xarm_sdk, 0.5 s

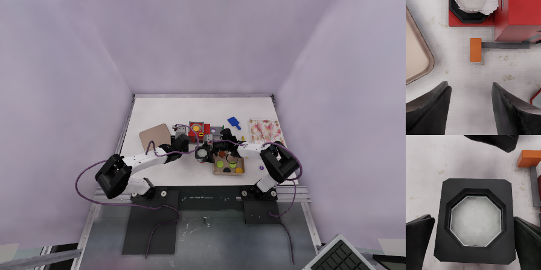R 221 4 85, -2 92 -39, 100 0 -5, 85. L 272 138 81, 75 -1 -66, -2 -100 -1, 50. Camera -164 14 945, 51 -1 -86, 0 -100 1
right.set_servo_cartesian([220.7, 4.2, 85.2, -173.0, -66.8, 83.8])
right.set_gripper_position(843)
left.set_servo_cartesian([272.4, 138.3, 80.6, -179.0, -48.9, -1.9])
left.set_gripper_position(489)

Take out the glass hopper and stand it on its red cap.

right.set_servo_cartesian([226.5, 8.1, 117.1, -178.6, -68.3, 89.0])
right.set_gripper_position(850)
left.set_servo_cartesian([272.4, 138.3, 80.6, -178.8, -48.9, -1.9])
left.set_gripper_position(475)
